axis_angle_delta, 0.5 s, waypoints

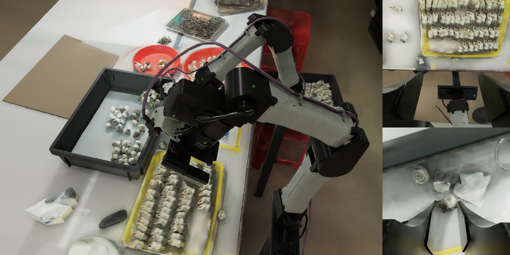R 395 -71 26, 54 -19 -82, -30 -95 2, 29. L 271 295 321, 47 1 -88, 1 -100 -1, 87. Camera 191 660 908, 14 -62 -77, -98 -21 -1

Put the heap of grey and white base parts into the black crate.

right position: 1.8 -0.3 12.3; rotation: -0.35 -0.28 0.89 10.1; gripper: 1.2
left position: 0.0 0.0 0.0
